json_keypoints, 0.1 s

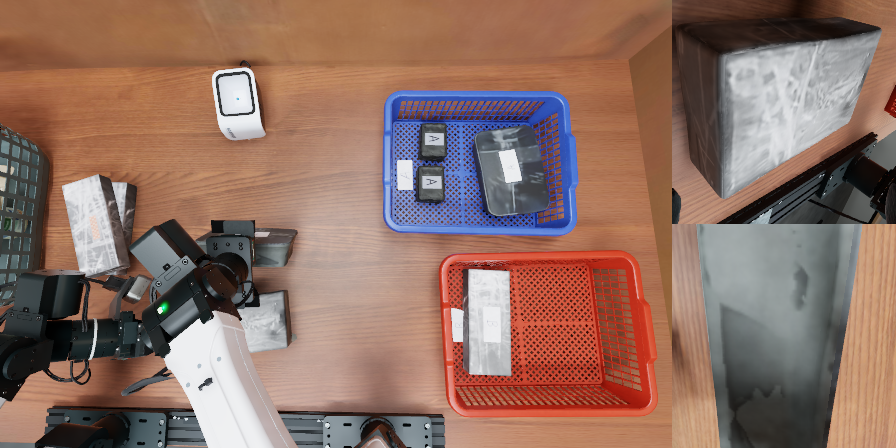R 330 -15 111, 31 1 -95, 95 0 31, 97. L 195 106 111, -4 -72 -70, 23 -69 69, 86. Camera 305 -196 699, 13 4 -99, 1 -100 -4
{"right": {"points": [292.2, -16.3, 225.3, 274.1, -14.6, 93.1, 384.9, -14.6, 129.4]}, "left": {"points": [200.3, 192.0, 194.3, 207.7, 69.7, 147.3, 183.0, 142.5, 74.0]}}

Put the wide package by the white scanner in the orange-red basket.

{"right": {"points": [300.7, -8.7, 189.3, 278.8, -8.5, 57.6, 391.3, -10.9, 91.2]}, "left": {"points": [200.3, 192.0, 194.2, 207.7, 69.6, 147.4, 183.0, 142.4, 74.0]}}
